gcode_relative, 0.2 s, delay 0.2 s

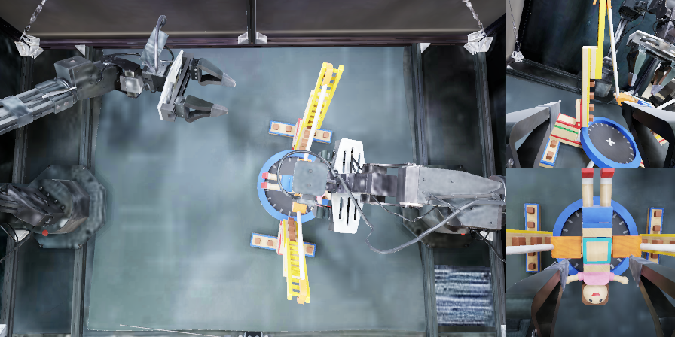R 38 -113 231, 7 44 -90, 99 -11 2, 57. L 210 49 235, -17 -98 -1, -91 16 39, 61. Camera 0 -7 853, 11 1 -99, 0 -100 -1

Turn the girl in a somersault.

T1 G91 G1 X-2.1 Y-14.9 Z-8.6 A7.6 B-0.9 C0.1 S57.5
T2 G91 G1 X0.0 Y0.0 Z0.0 A0.0 B0.0 C0.0 S61.3
